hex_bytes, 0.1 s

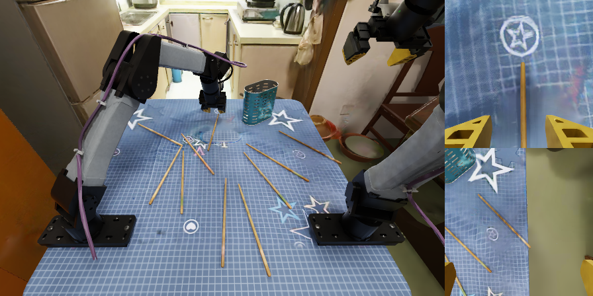R 358 159 509, 0 88 47, 100 1 -2, 93. L -28 424 723, 8 90 44, 99 -2 -14, 37. Camera 478, 0 66 76, 100 0 0

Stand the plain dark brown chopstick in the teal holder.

8008008008008008000007EF8038258087FD80A9CF
